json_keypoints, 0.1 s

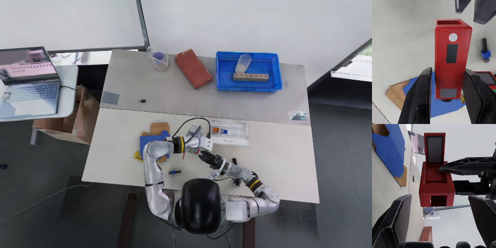R 228 -28 116, 45 89 4, 10 -9 99, 57. L 253 27 132, -10 9 -99, -97 20 11, 26. Camera 43 50 1084, 32 0 -95, 3 -100 1
{"right": {"points": [173.3, -134.7, 112.1, 224.0, -24.4, 78.2, 231.8, -31.5, 154.5]}, "left": {"points": [264.4, 16.4, 251.4, 230.5, 31.5, 135.0, 275.2, 22.2, 129.8]}}

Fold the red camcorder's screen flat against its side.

{"right": {"points": [178.8, -123.5, 111.5, 229.6, -13.5, 76.1, 238.1, -20.2, 153.1]}, "left": {"points": [264.3, 16.3, 251.3, 242.9, 28.8, 133.5, 262.4, 24.8, 131.2]}}
